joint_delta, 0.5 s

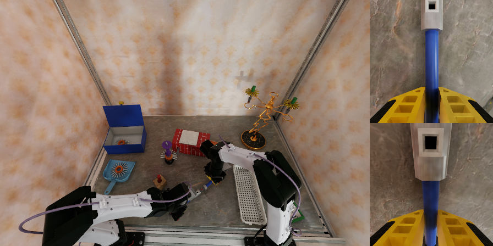R joints 35 113 76 -56 -4 85, 268 -98 31, -10 2 -100, -77 -64 6, 14. L joints -59 80 34 -20 -4 -10, 143 57 33, 26 -33 -91, -78 -63 0, 14. Camera -86 24 823, 69 3 -72, 4 -100 -1

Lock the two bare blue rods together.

R510498497502495508486 L500500500500500500486
